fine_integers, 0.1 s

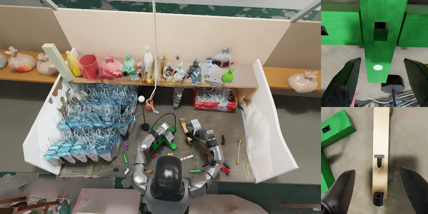R 366 -139 75, 41 38 -83, 42 -89 -20, 55. L 369 66 40, 18 20 -96, -75 66 0, 57. Camera -134 31 1120, 56 4 -83, 7 -100 1
36639,-13882,7537,-26945,-5196,-7047,5485,36890,6561,4024,-11938,26327,1573,5654

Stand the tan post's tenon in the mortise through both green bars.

36989,-13511,7752,-27651,-5455,-7969,5550,37036,6033,5340,-11870,26288,1413,5772
